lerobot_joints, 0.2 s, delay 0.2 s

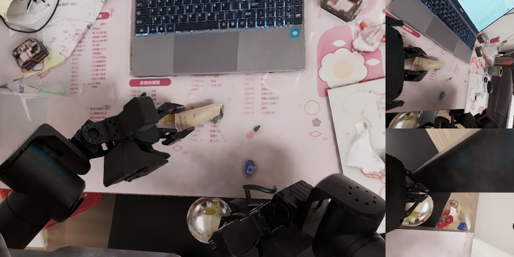R joints 25 -35 41 -91 25 -25 56, 0 -41 -2, -41 72 -56, 87 50 0, 4. L joints 24 28 -34 -122 -18 42 -34, 238 27 37, 27 -59 -76, -92 -40 -2, 38. Camera 153 -203 853, 8 25 -97, 2 -97 -25
{"right_j1.pos": 24.6, "right_j2.pos": -34.7, "right_j3.pos": 40.8, "right_j4.pos": -91.1, "right_j5.pos": 25.4, "right_j6.pos": -25.3, "right_j7.pos": 55.6, "right_grip.pos": 4, "left_j1.pos": 23.7, "left_j2.pos": 27.7, "left_j3.pos": -34.3, "left_j4.pos": -121.9, "left_j5.pos": -18.4, "left_j6.pos": 42.0, "left_j7.pos": -33.9, "left_grip.pos": 37}

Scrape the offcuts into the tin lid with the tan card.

{"right_j1.pos": 24.6, "right_j2.pos": -34.7, "right_j3.pos": 40.8, "right_j4.pos": -90.9, "right_j5.pos": 25.3, "right_j6.pos": -25.4, "right_j7.pos": 55.5, "right_grip.pos": 0, "left_j1.pos": 19.2, "left_j2.pos": 23.5, "left_j3.pos": -33.4, "left_j4.pos": -114.0, "left_j5.pos": -17.4, "left_j6.pos": 40.2, "left_j7.pos": -32.5, "left_grip.pos": 31}
